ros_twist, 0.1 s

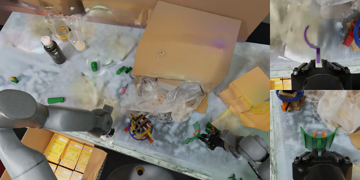R 285 -291 75, 29 42 -86, 82 -58 0, 9. L 325 174 43, 0 1 -100, -39 -92 0, 18. Camera 151 36 1158, 34 -1 -94, -4 -100 0

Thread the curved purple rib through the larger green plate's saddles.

right_twist: {linear: {x: 0.000, y: 0.000, z: 0.000}, angular: {x: 0.00, y: 0.00, z: 0.00}}
right_gripper: {position: 0.000}
left_twist: {linear: {x: 0.009, y: -0.002, z: -0.045}, angular: {x: 0.00, y: 0.00, z: 0.00}}
left_gripper: {position: 0.017}
